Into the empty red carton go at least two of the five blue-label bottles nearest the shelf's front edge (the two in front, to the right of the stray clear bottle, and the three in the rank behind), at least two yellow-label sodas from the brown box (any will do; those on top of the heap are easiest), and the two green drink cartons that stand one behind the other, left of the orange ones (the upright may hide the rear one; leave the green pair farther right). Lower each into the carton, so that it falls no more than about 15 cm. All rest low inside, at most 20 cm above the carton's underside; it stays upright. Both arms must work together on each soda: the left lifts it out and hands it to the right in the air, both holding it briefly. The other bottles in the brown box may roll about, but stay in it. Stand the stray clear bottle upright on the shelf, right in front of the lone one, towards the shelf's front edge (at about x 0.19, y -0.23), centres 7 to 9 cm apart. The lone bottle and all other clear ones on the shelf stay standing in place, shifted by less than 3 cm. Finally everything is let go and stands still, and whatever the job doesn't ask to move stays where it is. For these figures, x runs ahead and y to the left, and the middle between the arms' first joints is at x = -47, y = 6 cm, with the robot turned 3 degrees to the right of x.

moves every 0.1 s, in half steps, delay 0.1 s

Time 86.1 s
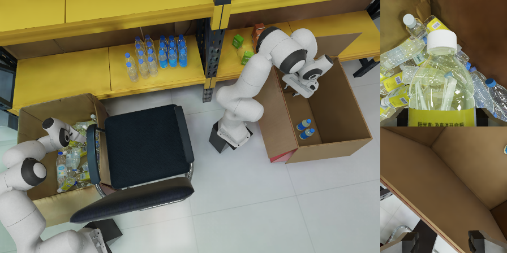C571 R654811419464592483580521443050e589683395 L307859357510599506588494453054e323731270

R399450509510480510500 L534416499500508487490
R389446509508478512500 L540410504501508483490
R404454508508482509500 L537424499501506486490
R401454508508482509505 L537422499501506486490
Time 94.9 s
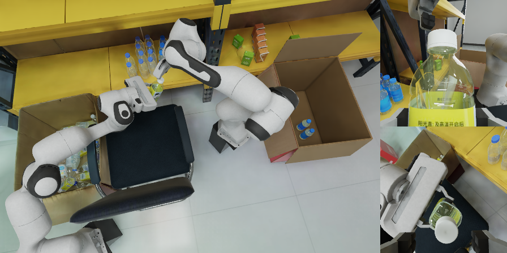C571 R463732396456585472535545582057e573688327 L453755390578541548552500415054e357717271

R503498500 L498502496
R504498498 L498502496
R504498498 L498502496
R504498498 L501502496
R504498498 L501502496
R504498498 L501502496
R497514495 L501502496
R492526491 L501502496
R489536488
R489540488
R489536491
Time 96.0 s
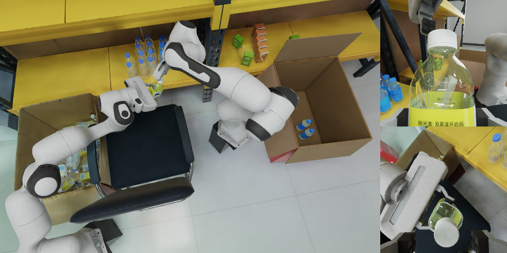C571 R462735395455585472535545582057e574688327 L453756389578542547552500415054e357717271

R491528493
R489524494
R489522494
R489522494
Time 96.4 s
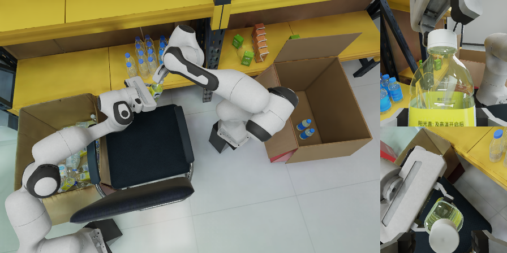C571 R461739394455585473536545582057e573688327 L453756389578542547552500415054e357717271

R489522494
R490518497
R490512497
R491508498
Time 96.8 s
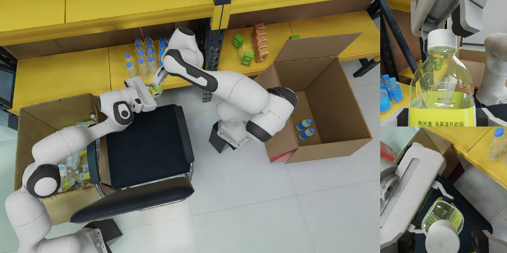C571 R461741393455585473536545582057e573688327 L453756389578542547552500415054e357717271

R491506498
R491506498
R491506498
R493506499
R494504501
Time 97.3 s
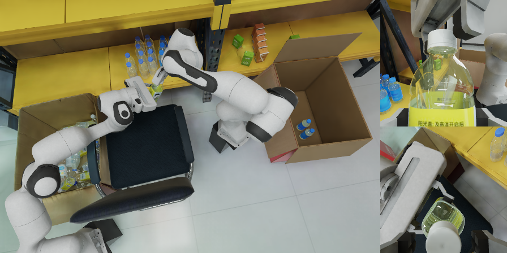C571 R461741393455585473536544582057e573689327 L453756389578542547552500415054e357717271

R495504503
R495502503
R496502505
R496502505
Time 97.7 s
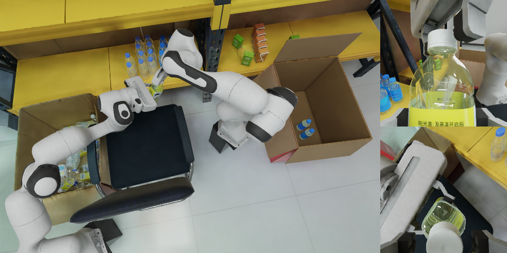C571 R460742393456586473535544583057e573688327 L453756389578542547552500415054e357717271

R498500503
R496498502
R497496500
R497494500
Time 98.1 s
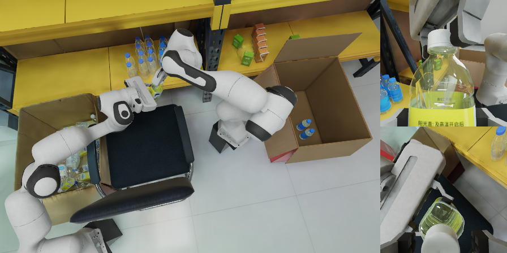C571 R460743393456586473535545582057e573688327 L453755389578542547552500414054e357716271

R497494500
R499496502
hold
hold
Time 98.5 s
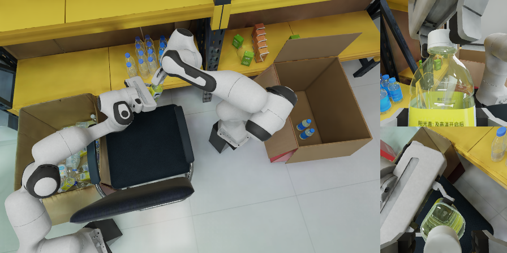C571 R460742393456585473535544582057e573688328 L453755389578542547552500414054e357716271

hold
R502500501500500497460
R502500501500500497460
R502500501500500497460
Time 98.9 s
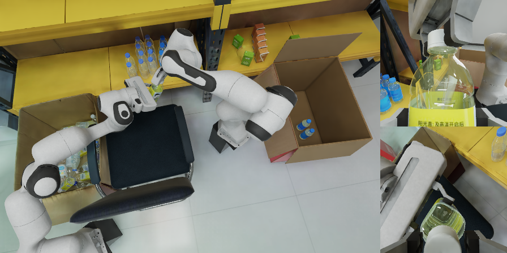C571 R460742393456585473535545582036e573688328 L453756389578542547552500415054e357716271

R502500501501500498470
R503500500501500498471
R503500500501500498471
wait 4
L500500500500500500521
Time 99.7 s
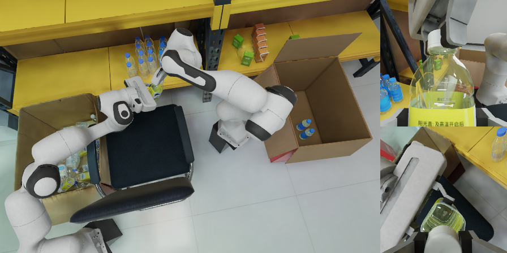C571 R459742393456585473535545582030e572688328 L453755389578542547552500415054e356716271

L498500499500500500521
L498498499500500500520
L497502498
R529498515501502498490 L477500487
